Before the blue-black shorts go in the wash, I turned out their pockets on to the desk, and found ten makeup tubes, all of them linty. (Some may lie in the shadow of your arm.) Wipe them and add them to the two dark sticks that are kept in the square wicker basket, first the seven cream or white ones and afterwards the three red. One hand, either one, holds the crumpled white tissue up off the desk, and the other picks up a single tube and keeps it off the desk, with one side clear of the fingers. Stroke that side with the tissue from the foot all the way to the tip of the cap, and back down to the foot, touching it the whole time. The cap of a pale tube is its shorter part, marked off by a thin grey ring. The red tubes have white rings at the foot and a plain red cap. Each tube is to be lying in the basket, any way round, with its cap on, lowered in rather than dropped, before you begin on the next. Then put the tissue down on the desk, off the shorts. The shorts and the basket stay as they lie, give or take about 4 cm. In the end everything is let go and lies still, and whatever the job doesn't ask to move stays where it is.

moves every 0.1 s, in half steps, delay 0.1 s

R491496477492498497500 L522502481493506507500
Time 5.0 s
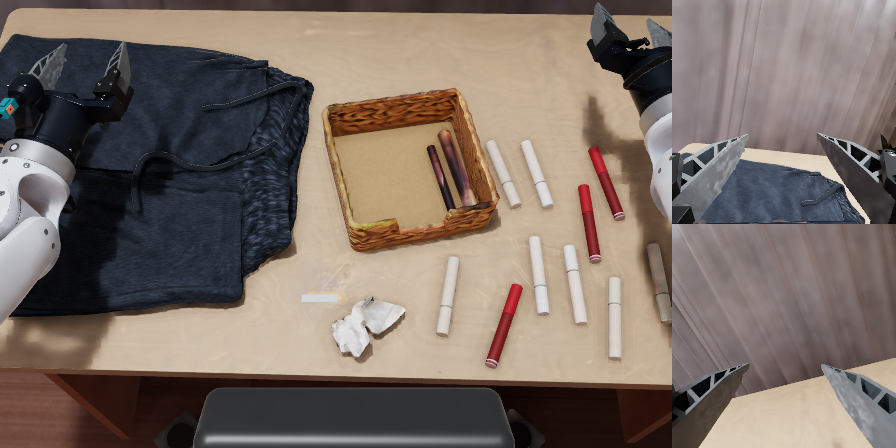C562 R590672414488507599591541508082e599644275 L429668400520500598595475481083e395638266

R482490457483496494500 L543502464484510513500
R485488450482494491500 L553502451483512515500
R487486454485494490500 L556502448484512513500
R486490455484494492500 L556504448484512513500
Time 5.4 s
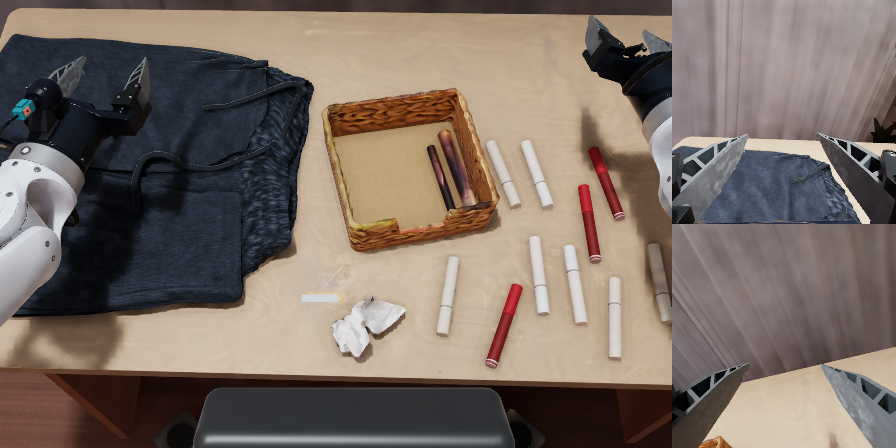C562 R586670406486518597592538507082e605640269 L437668393525512596596481477083e391633264

R493492471489496495500 L538500467492508509500
R494492470490496493500 L538502467492508509500
R489492462486496493500 L546506456485508512500
R487488458484494492500 L557502449484510513500
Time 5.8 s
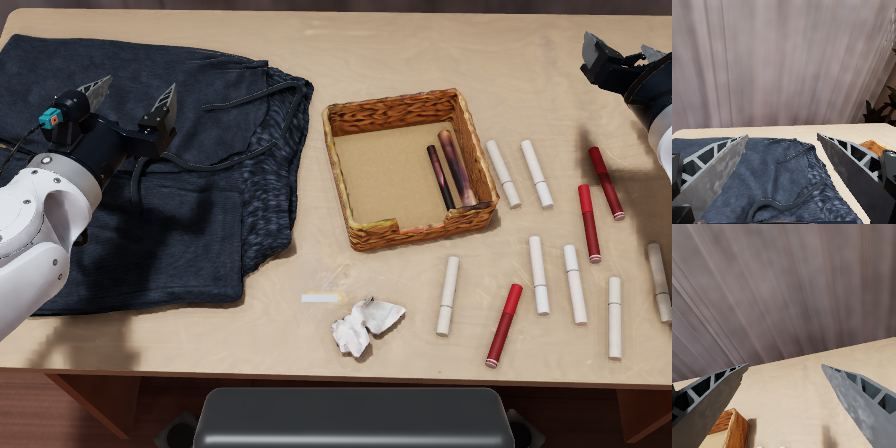C562 R583669399484528595593535506082e611635264 L446669385529522593595487473083e389628261

R493490471490496493500 L539500466490508508500
R493490471490498493500 L539498466490508508500
R486494462486496493500 L546502459487510513500
R484488459486494493500 L559498450487512513500
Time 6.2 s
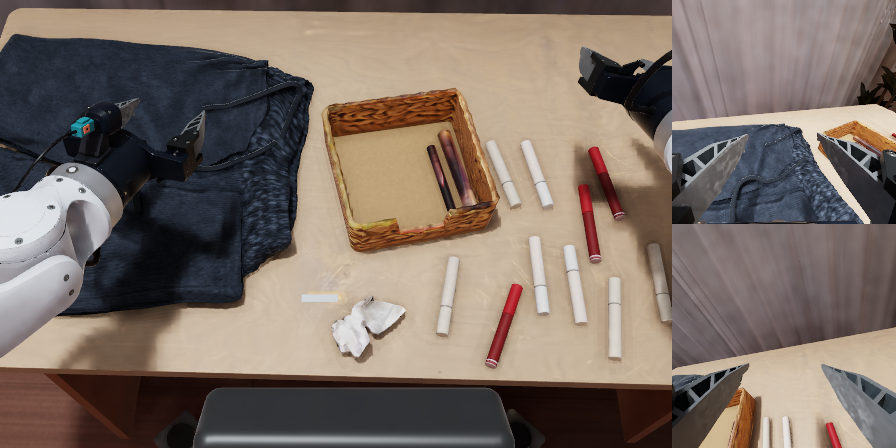C562 R581668393483537591595532505082e614630261 L453670378532533589595491469083e387625260

R493492471491496496500 L537498469491506506500
R490490467490496493500 L538498467490508508500
R485492454482496491500 L546502459483512515500
R484486459484494492500 L551496459485512512500
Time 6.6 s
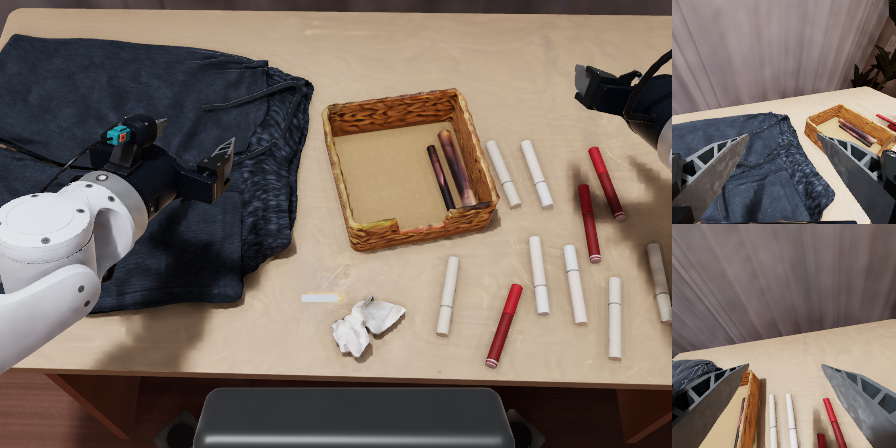C562 R578667385482548586596528505082e618623257 L463671368534546582593497463083e387624261

R485484457482494491500 L550494461484512513500
R484484451479494489500 L555500452479516517500
R490482472488494492500 L541492474489510510500
R490484475487494494500 L536492478489510510500
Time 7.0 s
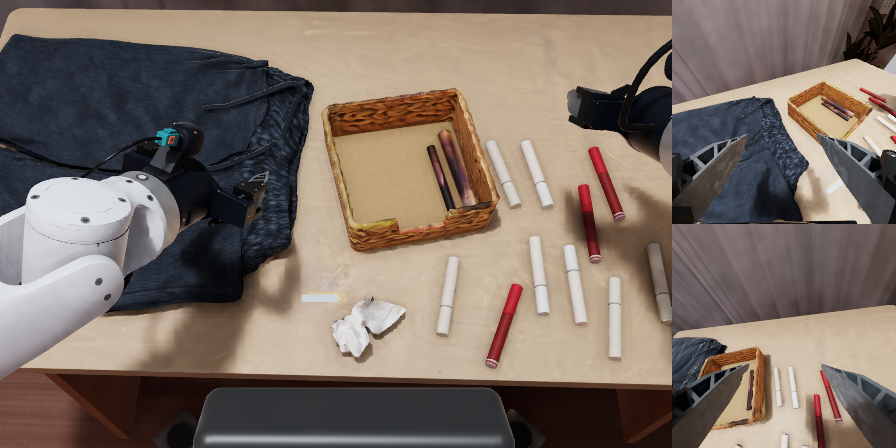C562 R574665375481561577597523505082e620617255 L472672360535560572589501455083e389626265

R486488462478494490500 L540502464479514517500
R484482463477492487500 L549494465478518519500
R485480469479492489500 L546492470479518517500
R484482473478492490500 L539492477481516518500
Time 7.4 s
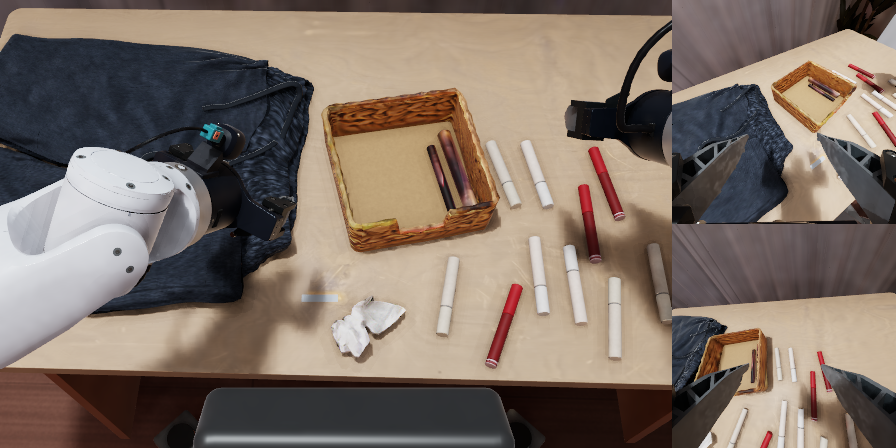C562 R572665368483573567598518506082e620615255 L478673353533573560585505447083e392629271

R483482475478492490500 L533494479480516520500e532480571
R484484480478492490500 L531494482478518519500e523434582
R487486484478492490500 L522494488479518522500
R487486487478492490500e489492546 L516494494480516523500
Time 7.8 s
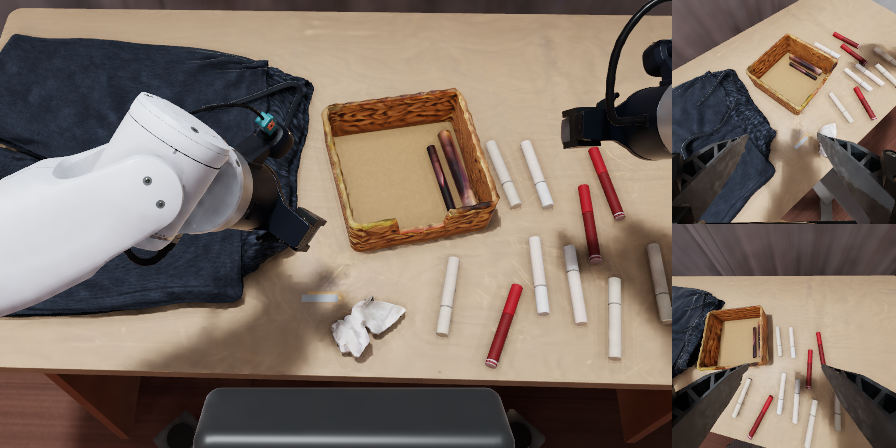C562 R570663360487587548599510509082e618617262 L486673346528588538576504435083e399623287

R489486488478492490500e495464544 L513494494482516524500
R497484501490494493500 L506492502490510515500
R501482503490496493500 L505492503490510515500
R498492492482494491500 L507500493484512518500e550392540
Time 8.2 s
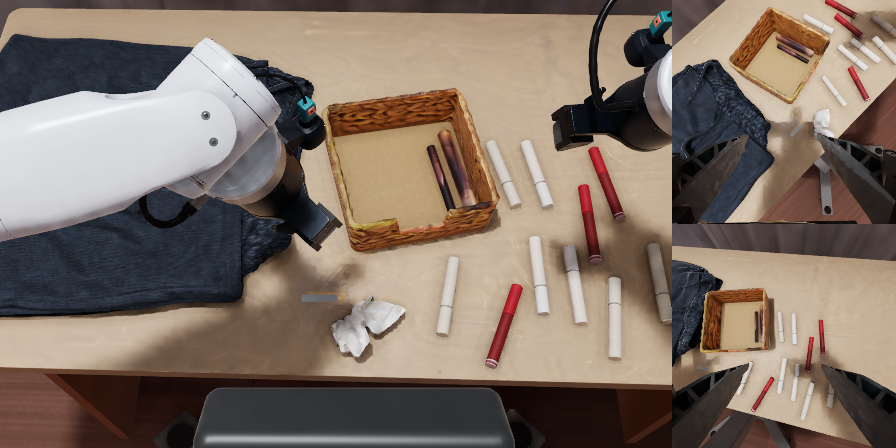C562 R568662357489593536599507513082e617614268 L489673344520594526569506428083e404607298

R505482503491496492500 L503494502490510515500
R504474505489496491500 L501494503489510517500
R501484496480494490500 L505500492480514520500
R502480504489494491500e474398529 L499496504489510517500e578402513
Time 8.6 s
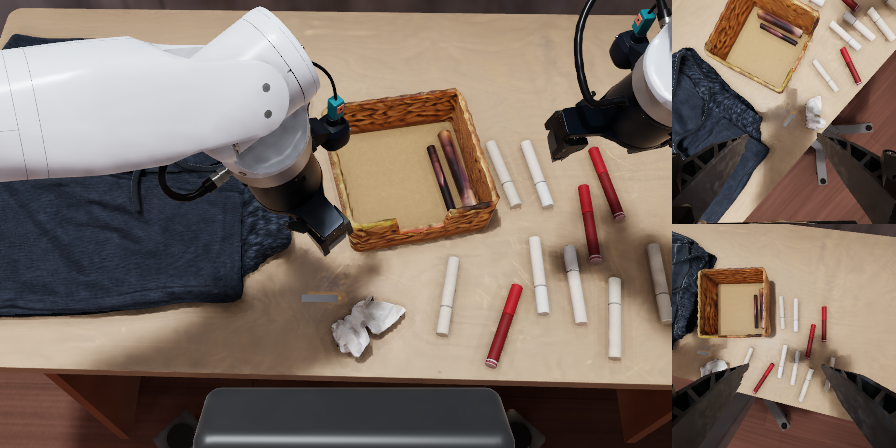C562 R566664354492598520599505516082e615598275 L491673341511599509562501421083e416587305

R510474507490496489500e462388525 L496494509495506516500
R506480502486496488500 L501498498487510516500
R506482506493496488500 L503498499491508511500e567448500
R506484509502498494500 L495498508500502507500e528476497
